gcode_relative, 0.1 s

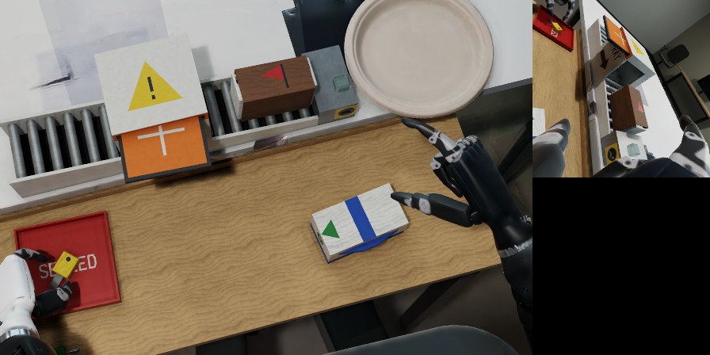R 428 -140 165, 44 87 -22, 66 -14 74, 90, tips -22 59 177, -19 165 182, -23 86 125, -40 84 125, -57 84 117. L 410 319 -16, 37 -52 -77, 84 54 3, 39, tips 21 92 170, 22 154 175, 26 105 118, 46 107 114, 62 108 107. Camera 123 74 1121, 31 -5 -95, -17 -99 0

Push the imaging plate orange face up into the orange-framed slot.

T2 G91 G1 X-0.6 Y2.1 Z-3.0 A1.0 B1.8 C1.2 S45.7
